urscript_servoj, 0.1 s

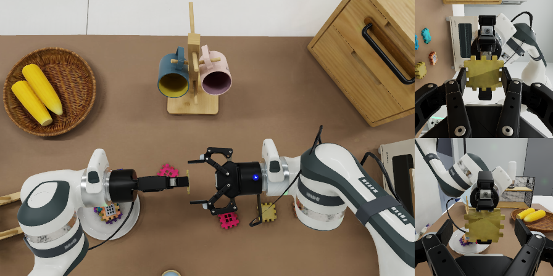R joints -9 14 29 -125 99 108 -138, 485 42 244, -5 100 -1, 100 5 0, 87. L joints -1 6 -11 -134 -99 99 50, 486 51 242, 4 -100 -2, 1 -2 100, 52. Camera 487 4 911, 15 -1 -99, -2 -100 1
servoj([-0.1593, 0.2468, 0.5148, -2.1779, 1.7278, 1.8876, -2.4168]) # right
rq_move(2) # right
servoj([-0.0217, 0.1062, -0.1958, -2.3392, -1.7295, 1.7232, 0.8668]) # left
rq_move(104) # left

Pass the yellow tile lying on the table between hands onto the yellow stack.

servoj([-0.1631, 0.2587, 0.5166, -2.1694, 1.7310, 1.8811, -2.4256]) # right
rq_move(1) # right
servoj([-0.0217, 0.1070, -0.1958, -2.3392, -1.7295, 1.7232, 0.8676]) # left
rq_move(131) # left
